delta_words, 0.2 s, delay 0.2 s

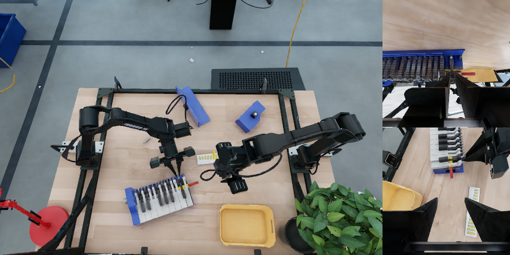R 100 874 209, -46 88 -14, -27 1 96, 54. L -73 953 230, 26 57 -78, 95 0 31, 9. Camera 1013, -1 91 42, 100 2 0

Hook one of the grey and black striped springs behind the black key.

R right 0 open 1 L right 2 up 1 near 6 tipaway 7 tipleft 2 close 9
